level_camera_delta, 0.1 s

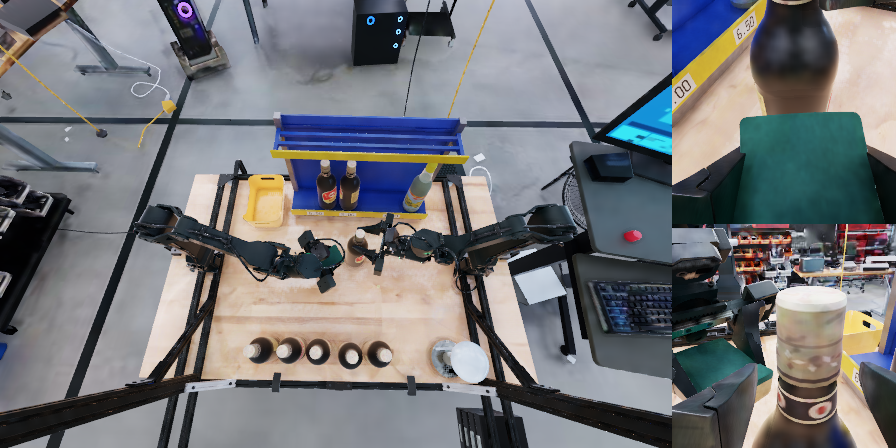R 65 729 281, -95 11 28, 28 -2 96, 53. L -7 780 241, 72 60 36, 43 2 -90, 51. Camera 929, 0 91 41, 100 0 0

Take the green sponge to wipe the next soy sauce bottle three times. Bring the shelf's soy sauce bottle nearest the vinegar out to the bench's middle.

R499500501499472495501 L500500500500500500459
